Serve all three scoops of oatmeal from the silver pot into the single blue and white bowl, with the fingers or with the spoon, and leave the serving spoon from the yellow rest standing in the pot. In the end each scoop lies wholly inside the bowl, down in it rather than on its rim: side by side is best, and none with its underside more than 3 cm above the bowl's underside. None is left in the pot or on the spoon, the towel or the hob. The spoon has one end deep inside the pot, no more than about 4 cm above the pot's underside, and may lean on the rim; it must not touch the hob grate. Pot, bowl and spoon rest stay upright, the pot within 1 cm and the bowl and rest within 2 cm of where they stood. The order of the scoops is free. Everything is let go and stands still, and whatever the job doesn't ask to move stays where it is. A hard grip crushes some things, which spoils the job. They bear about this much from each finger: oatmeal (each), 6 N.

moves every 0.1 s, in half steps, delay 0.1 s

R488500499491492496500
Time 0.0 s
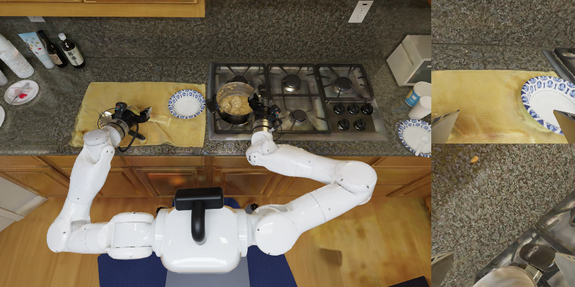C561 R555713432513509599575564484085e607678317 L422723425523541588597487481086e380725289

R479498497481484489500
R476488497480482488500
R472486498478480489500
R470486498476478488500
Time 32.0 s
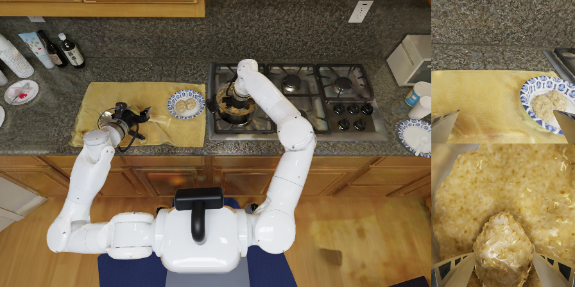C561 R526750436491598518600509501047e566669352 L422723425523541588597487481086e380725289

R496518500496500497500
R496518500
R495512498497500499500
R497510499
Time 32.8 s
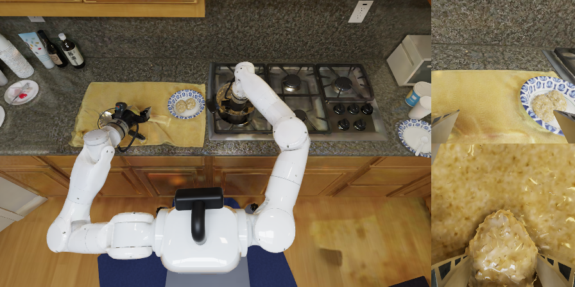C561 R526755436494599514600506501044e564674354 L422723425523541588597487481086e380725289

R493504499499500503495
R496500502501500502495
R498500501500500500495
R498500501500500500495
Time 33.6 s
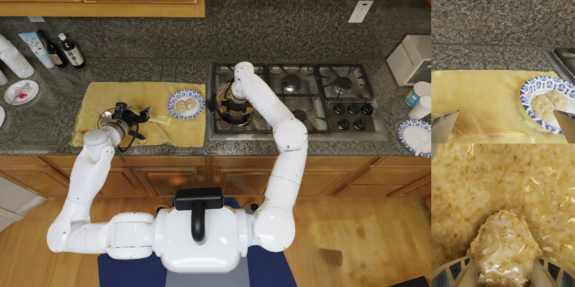C561 R525755436493599514600507500033e564676355 L422723425523541588597487481086e380725289

hold
hold
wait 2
R501478502503500501500
R500454504508500503500
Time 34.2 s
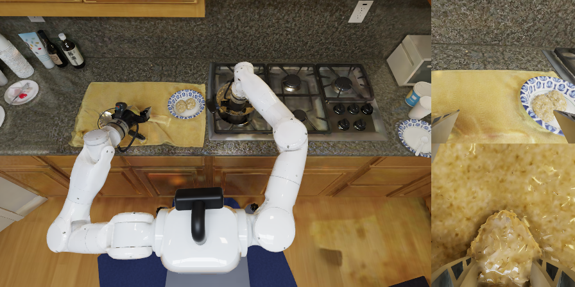C561 R525755435493599514600507502032e565674354 L422723425523541588597487481086e380725289

R504424512517502503500
R504410512519500502500
R499404512521500501500
R496404513522500500500e529476478
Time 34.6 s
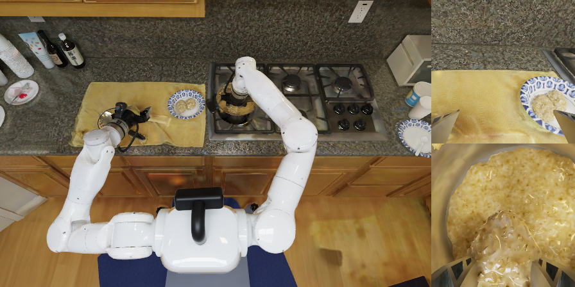C561 R524738438492596526600508502032e569668350 L422723425523541588597487481086e380725289

R497406511521500501500e526480480
R494410510520500503500
R499446507513500500500
R504480503
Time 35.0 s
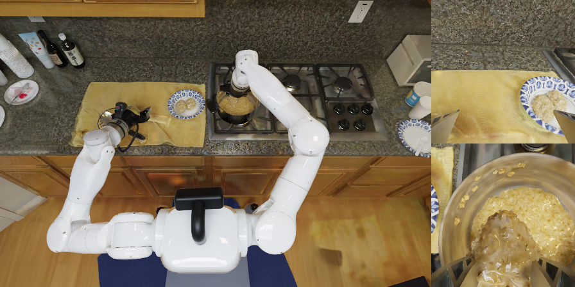C561 R522722439492592538600507504032e573664347 L422723425523541588597487481086e380725289

R504498500
R505498502
R505498502
R505498502
R505498502
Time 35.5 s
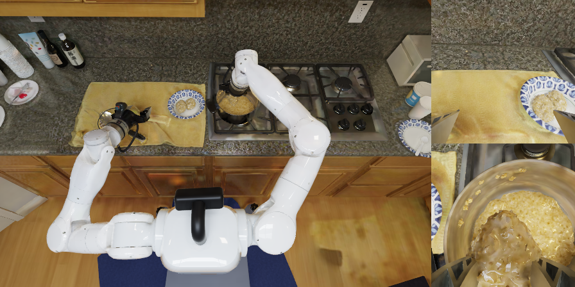C561 R523722439492592538600507504032e573664347 L422723425523541588597487481086e380725289

R503498501
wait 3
R471502506
R442502509503500496500
R433506505
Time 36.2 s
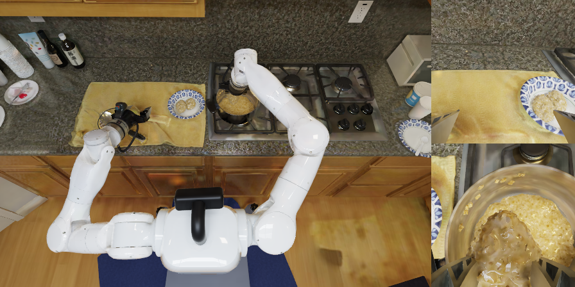C561 R517722441494591540600506503032e568663349 L422723425523541588597487481086e380725289

R433506505503496496500
R431506510504498495500
R421506509504496494500
R421506509502496495500
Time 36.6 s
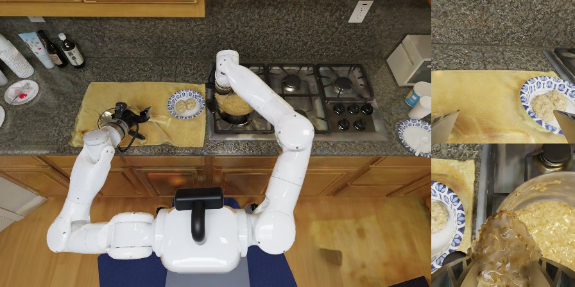C561 R504723443496590542600502504032e557664352 L422723425523541588597487481086e380725289

R422508510503498496500e432522521
R421508509503498496500e431526519
R420520505503498496500
R421526504504498495500
